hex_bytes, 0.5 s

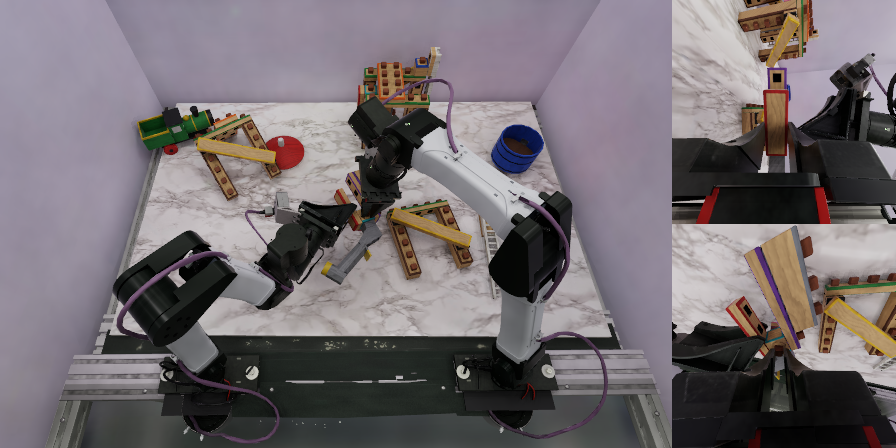R 71 690 417, -21 96 18, 98 20 10, 15. L 27 716 426, 46 10 88, 20 -98 1, 31. Camera 848, 0 88 48, 100 0 0

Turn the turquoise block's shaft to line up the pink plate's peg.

7FF80780C8087FE801AC67FF8007FA7F2803809FFF
